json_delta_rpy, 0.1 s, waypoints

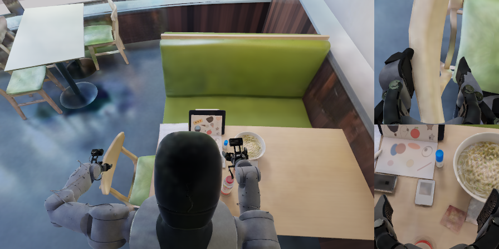R 458 -249 211, 81 11 -58, 14 -99 0, 121. L 430 550 -7, 53 1 -85, 9 -99 4, 54. Camera -103 -23 1275, 57 4 -82, 5 -100 -1

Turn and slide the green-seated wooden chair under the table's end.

{"left": {"position": {"x": 12.1, "y": -19.3, "z": -2.3}, "rotation": {"roll": -1.1, "pitch": -0.1, "yaw": -1.8}, "grip": 0.43}}
